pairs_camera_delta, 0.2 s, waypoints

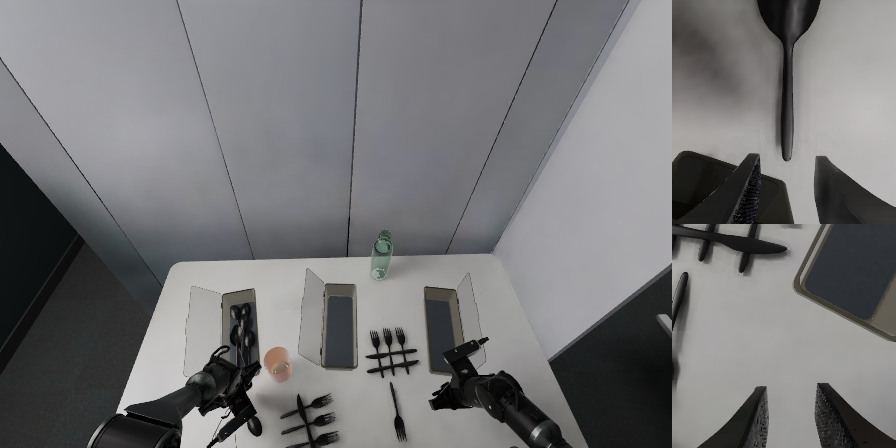R 281 403 790, -7 43 90, 94 -27 20, 26. L -264 442 855, -12 57 81, -73 51 -46, 28. Camera 976, 1 -68 -73

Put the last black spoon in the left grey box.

R: position x=+0 y=+0 z=+0 rotation rx=+0.0 ry=+0.0 rz=-0.1 grip=+1 | L: position x=-2 y=+6 z=-2 rotation rx=-1.2 ry=-0.2 rz=+0.3 grip=+1
